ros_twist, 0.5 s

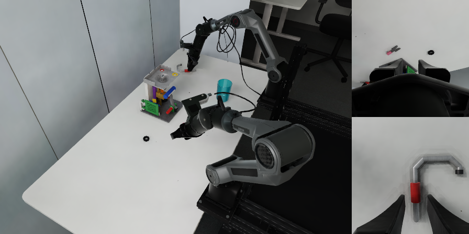R 479 -383 30, 20 19 -96, 53 -84 -6, 32. L 184 188 177, 49 -30 -82, 52 85 1, 27. Camera -106 758 851, 37 -63 -69, -86 -51 0

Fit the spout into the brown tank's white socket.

right_twist: {linear: {x: 0.001, y: 0.001, z: -0.014}, angular: {x: 0.00, y: 0.01, z: 0.00}}
right_gripper: {position: 0.027}
left_twist: {linear: {x: 0.000, y: 0.000, z: 0.000}, angular: {x: 0.00, y: 0.00, z: 0.00}}
left_gripper: {position: 0.026}
